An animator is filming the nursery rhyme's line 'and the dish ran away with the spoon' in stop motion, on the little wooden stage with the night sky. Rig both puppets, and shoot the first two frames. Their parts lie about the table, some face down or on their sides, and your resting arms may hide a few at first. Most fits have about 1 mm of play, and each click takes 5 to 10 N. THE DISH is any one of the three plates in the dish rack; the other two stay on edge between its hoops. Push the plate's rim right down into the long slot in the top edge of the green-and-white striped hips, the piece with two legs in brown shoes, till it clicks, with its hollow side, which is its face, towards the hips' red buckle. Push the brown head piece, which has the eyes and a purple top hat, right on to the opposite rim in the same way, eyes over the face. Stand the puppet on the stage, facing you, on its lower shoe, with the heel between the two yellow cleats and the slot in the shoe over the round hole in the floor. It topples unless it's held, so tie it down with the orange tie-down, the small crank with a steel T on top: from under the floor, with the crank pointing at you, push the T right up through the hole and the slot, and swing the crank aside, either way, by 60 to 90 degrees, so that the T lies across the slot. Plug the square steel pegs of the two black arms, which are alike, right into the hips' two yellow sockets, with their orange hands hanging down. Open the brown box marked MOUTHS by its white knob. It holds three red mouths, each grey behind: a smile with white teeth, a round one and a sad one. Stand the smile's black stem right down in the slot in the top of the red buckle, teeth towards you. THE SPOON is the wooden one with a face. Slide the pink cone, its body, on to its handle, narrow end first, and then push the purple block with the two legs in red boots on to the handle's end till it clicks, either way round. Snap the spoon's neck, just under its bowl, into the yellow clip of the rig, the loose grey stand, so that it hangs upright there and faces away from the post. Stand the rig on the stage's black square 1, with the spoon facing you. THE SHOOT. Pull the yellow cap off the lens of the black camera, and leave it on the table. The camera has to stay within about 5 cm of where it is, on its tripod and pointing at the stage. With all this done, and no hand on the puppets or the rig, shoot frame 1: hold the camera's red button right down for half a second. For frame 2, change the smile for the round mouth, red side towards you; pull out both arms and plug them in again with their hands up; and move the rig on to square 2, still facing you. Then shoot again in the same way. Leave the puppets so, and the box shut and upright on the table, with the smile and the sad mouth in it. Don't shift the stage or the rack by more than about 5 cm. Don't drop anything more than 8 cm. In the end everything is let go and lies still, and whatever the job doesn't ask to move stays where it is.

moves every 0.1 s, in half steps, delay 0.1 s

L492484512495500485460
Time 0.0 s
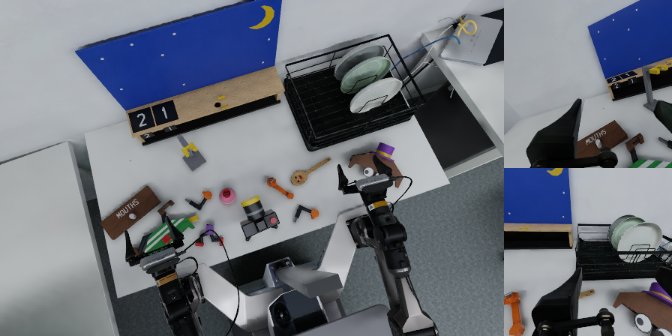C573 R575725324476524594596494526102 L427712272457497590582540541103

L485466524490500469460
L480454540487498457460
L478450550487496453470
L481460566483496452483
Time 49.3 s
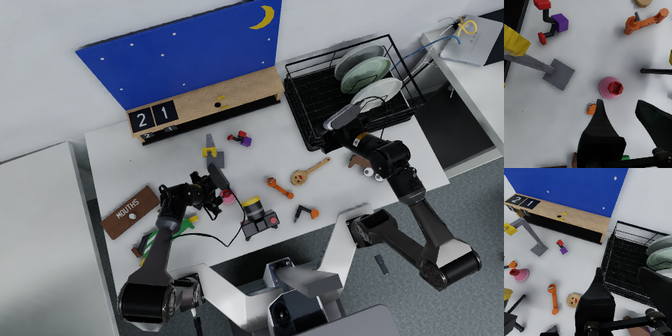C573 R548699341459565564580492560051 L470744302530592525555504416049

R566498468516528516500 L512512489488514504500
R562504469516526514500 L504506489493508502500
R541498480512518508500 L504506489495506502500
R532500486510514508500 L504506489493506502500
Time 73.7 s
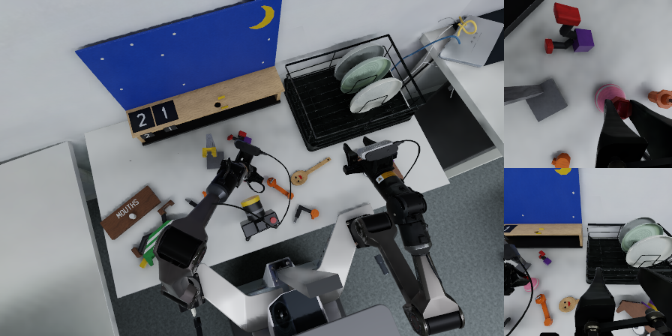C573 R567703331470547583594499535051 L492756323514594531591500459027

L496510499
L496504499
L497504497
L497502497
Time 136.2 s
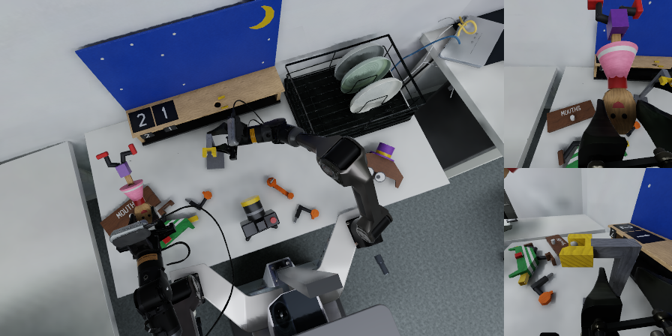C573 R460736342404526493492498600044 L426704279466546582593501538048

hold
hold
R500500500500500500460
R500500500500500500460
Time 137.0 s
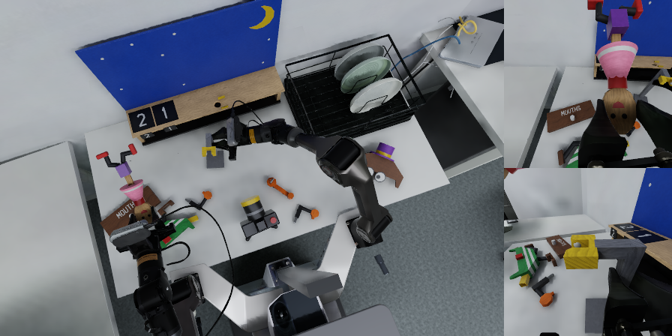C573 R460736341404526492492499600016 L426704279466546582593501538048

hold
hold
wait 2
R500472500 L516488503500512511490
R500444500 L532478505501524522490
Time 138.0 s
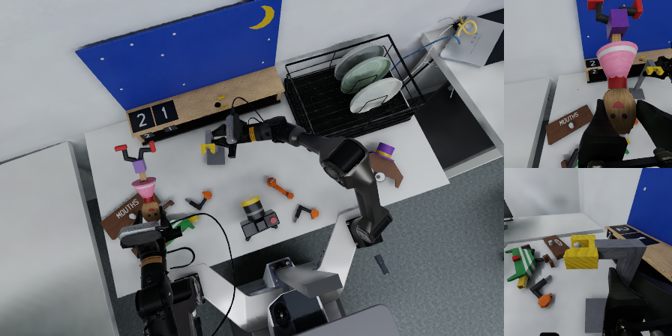C573 R460729344404527497496496600016 L433700280475541588597515520048

R491374525503516527490 L521476505502522526490
R493370527505520529490 L523474506502522526490
R493388521503514527490 L518478504502516520490
R497384520505516527490 L518478504502516520490
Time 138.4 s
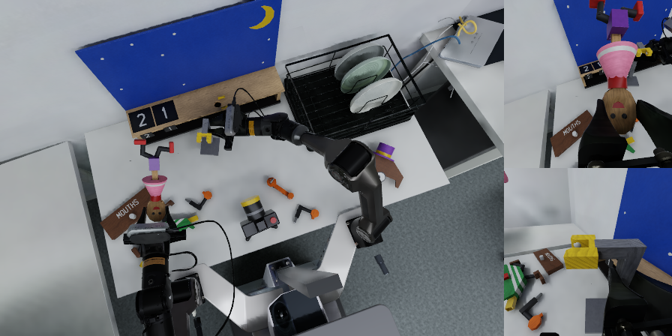C573 R458718348402518507506494600016 L437698281481539590596526509048

R503378522505516527490 L520478505500518523490
R506368525507520530490 L521478505501522528490
R505384517506514525490 L515482505501516522490
R511382517506516525490 L515484505501514522490
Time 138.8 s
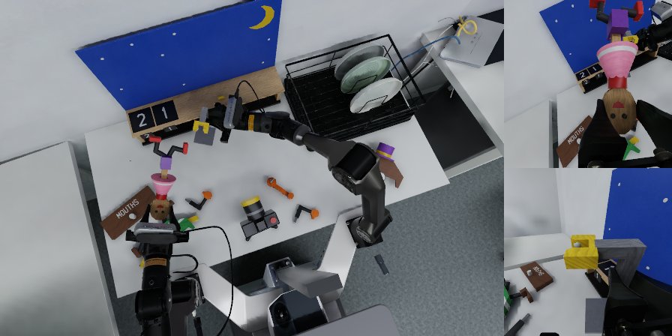C573 R458707353402510518518492598016 L440696281486537592593537499048

R515378518505518527490 L516484508501516522490
R520368522507520530490 L520482509500520525490
R518382515506514525490 L516484508500514519490
R523378514506516525490 L516486510499514521490
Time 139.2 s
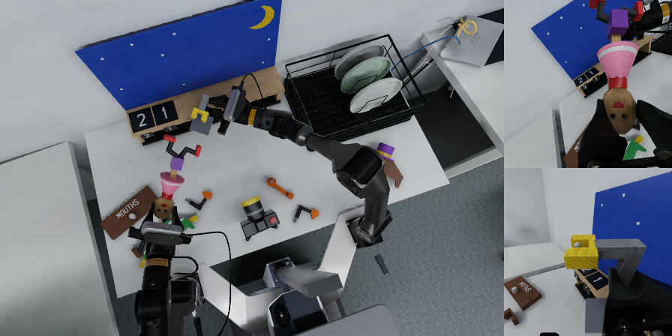C573 R460697358404503529529492595016 L443694282491536593588546491048

R531376515504518525490 L518488510498516523490
R536368519505520527490 L519488511499520527490
R530382512506514525490 L514490509499514521490
R536380513504516525490 L515490512499514521490
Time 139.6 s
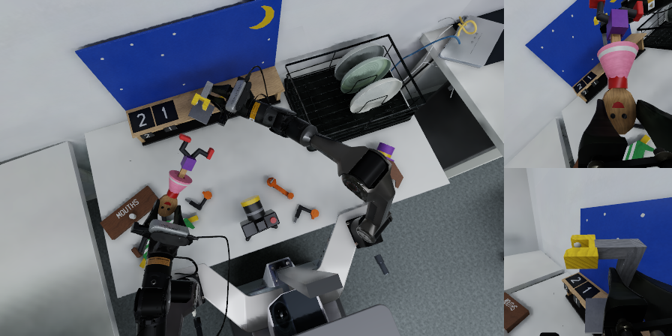C573 R463688362408498539539493592016 L445693283495536593582555483048

R544378513505518523490 L517490512498516523490
R553372519503524522490 L521490514499518527490
R544384509505516521490 L515490512499514521490
R552388510504518518490 L515492512499512521490
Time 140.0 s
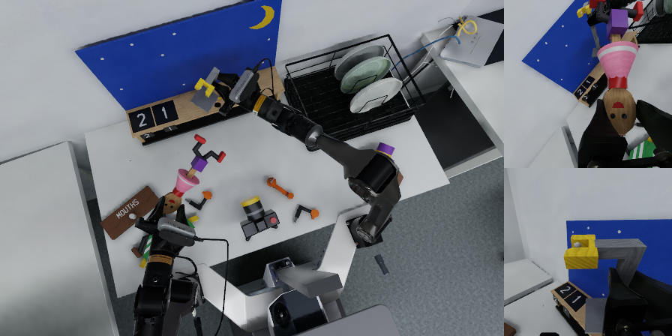C573 R469678367415494552552495585016 L448692284500536593572565475048

R560390510502520518490 L517492512500514523490
R571386516501524515490 L521490514499518527490
R558396510503516516490 L515492512500512519490
R564402510504516512490 L518490515500516525490
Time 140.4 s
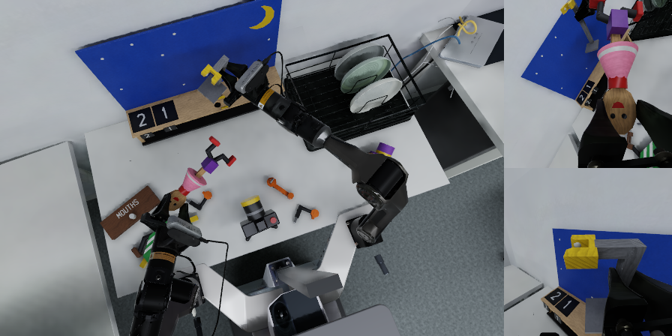C573 R476670371421496561561497579016 L451691285504536593562572469048

R574408513502520507490 L526490517501520532490
R580422513501520498490 L533490520501526540490
R582430514500518494490 L534490523502528543490
R577446510500514487490 L536490523503528546490
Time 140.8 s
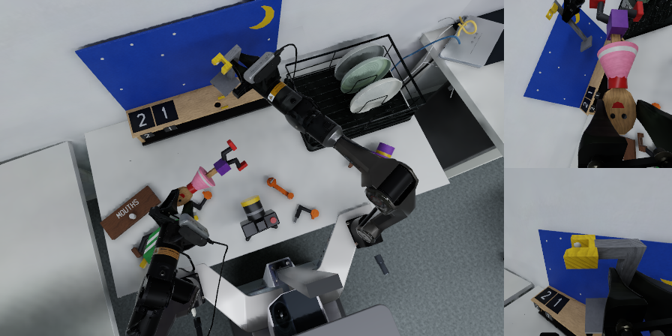C573 R486667374427505569569496573016 L456690288509537592543582462048

R574462507500510481490 L538492524503528546490
R569482503501504473490 L542490525504528544490
R565496502499500468490 L540492525506526544490
R556510496497494467490 L540494525506526544490
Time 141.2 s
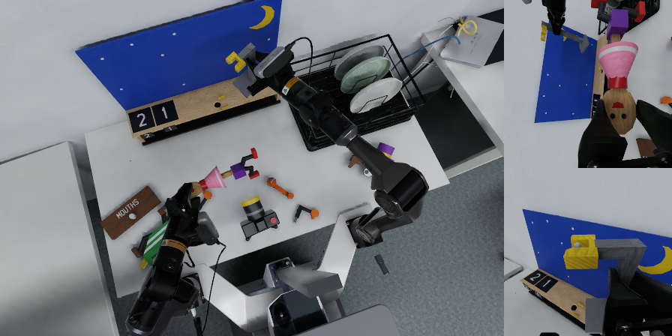C573 R495672375432523569568486572016 L462689291515539591516590459048

R551520493497492467490 L542494525505526546490
R544528490499486468490 L542496525505526546490
R538534488498484470490 L544496526506526544490
R527516490500488481490 L529498519506516532490
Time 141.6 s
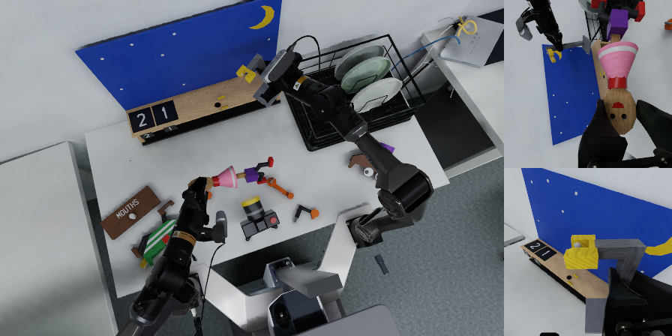C573 R502682373433543561557476579016 L469689295519541589488591460048

R522524486498486482490 L529498519507516530490
R519534483494484481490 L533496520508518532490
R517526487497486484490 L530496517505516529490
R512538483493482485490 L534498518507516530490
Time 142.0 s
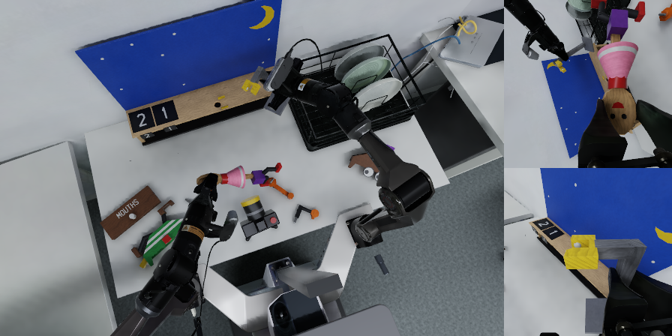C573 R504689370433553552546474585016 L473689297520542588472589464048

R509548480490478486490 L538498520508516532490
R507540481491482488490 L531500519507514530490
R503546473489478490490 L531502519508514532490
R499550468488476492490 L535504521509516535490
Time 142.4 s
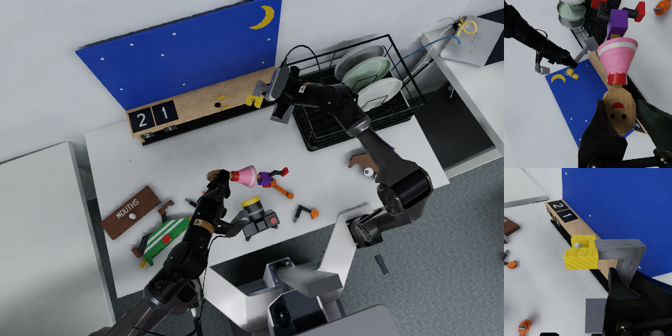C573 R505699366433563540532476592016 L478690300522543587455584469048

R499540472489478494490 L531500519508514530490
R493544466486476497490 L533502522508514532490
R489546460485472501490 L538502524509516535490
R489534464487476502490 L533502520508514530490
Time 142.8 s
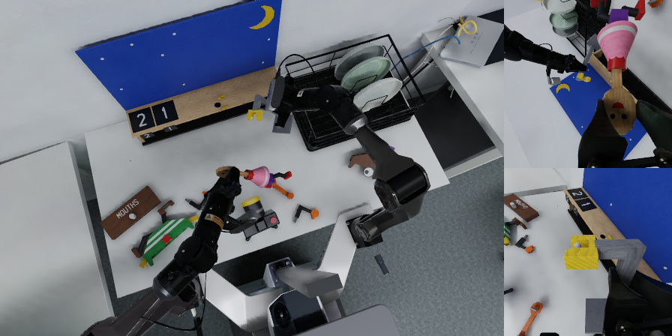C573 R503708360431568524516482597016 L484692303522544587439576477048

R484534456485474507490 L534506525509514535490
R479534450481472510490 L535508527510514537490
R483526458483478511490 L531506526510510533490
R483518458485482512490 L527510531510508533490
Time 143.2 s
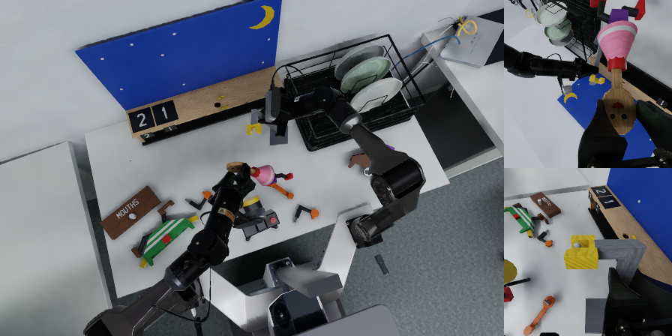C573 R500717351426568503497492600016 L490694307521545587423563486048

R485510459487486512490 L523512536510508533490
R487506459488486511490 L523512538510506533490
R489500471490492509490 L517506525508504524490
R494496475494496506490 L508504524507502517490
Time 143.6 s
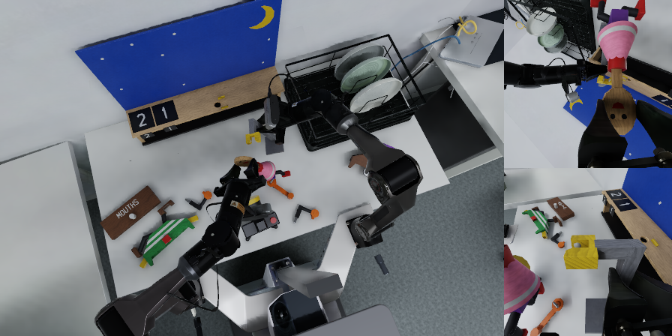C573 R498719346423564495491497600016 L493697312518545587414551491048

R497492478494498504490 L503502522505500515490
R497490478 L502504524505498515490
R499486478 L500504523505498515490
R499482478 L498502525506498513490
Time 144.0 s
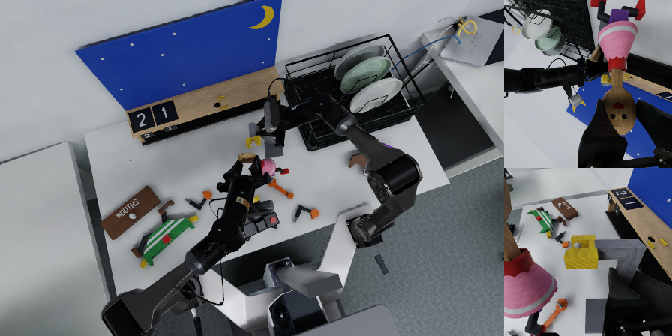C573 R498721343424564493490499599016 L495698314516545588411545493048

R498480480 L496502524505498510490
R498480482 L496502524505498510490
R498480487 L500500519505498510490
R498482493 L502498513504500508490
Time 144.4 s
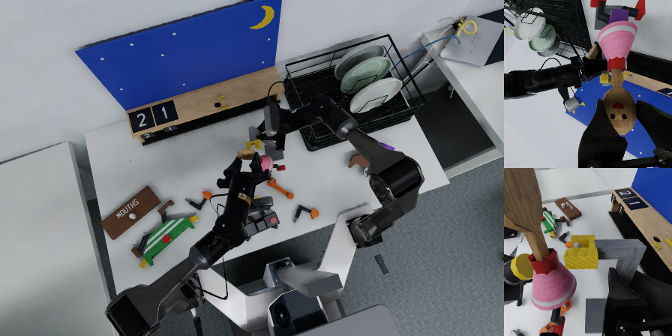C573 R498721341424564492489499599016 L494699317513545588409541492048

R499482496 L501494509
R499482497 L500494506
R499482497 L500494506
R499480497 L501496504
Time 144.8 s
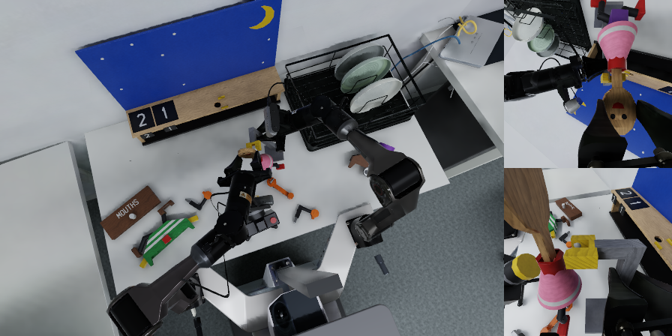C573 R498721341423564492489499599016 L494699318513545588409540492048

R499484497 L501496504
R498490499 L499498504
R498496499
hold
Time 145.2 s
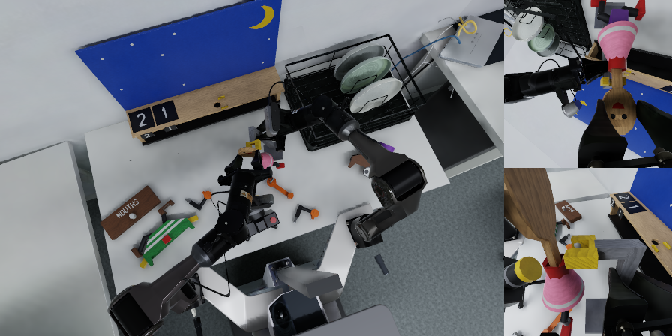C573 R498719340422563493490499599016 L494699318512544589408540493048

hold
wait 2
R501498498
R501494496
R502492494499502502490
